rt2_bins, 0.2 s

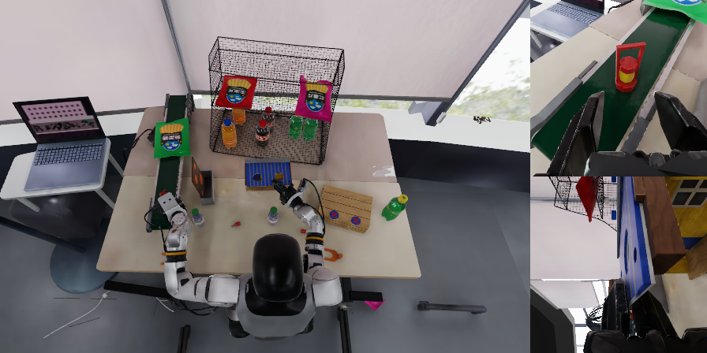R 418 -12 139, 74 68 1, 1 1 -100, 4. L 342 380 111, 72 50 -48, 58 -81 2, 47. Camera -146 44 1126, 51 -2 -86, -1 -100 2

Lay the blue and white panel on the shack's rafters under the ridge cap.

0 130 128 128 128 128 128 255 128 128 128 128 128 128 106
